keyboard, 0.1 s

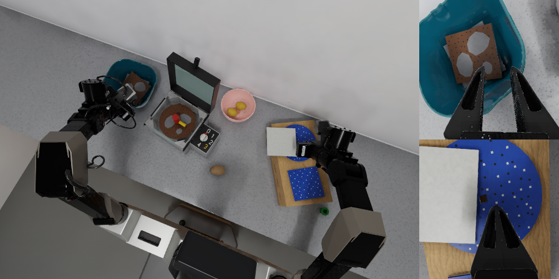R 360 767 176, 0 86 51, 100 0 1, 0. L -303 746 351, 28 70 66, 62 39 -68, 27. Camera 907, 0 97 24, 100 0 0

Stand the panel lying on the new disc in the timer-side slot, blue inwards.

R> d2 s3 L> d12 r3 s7 k2 q1 l3
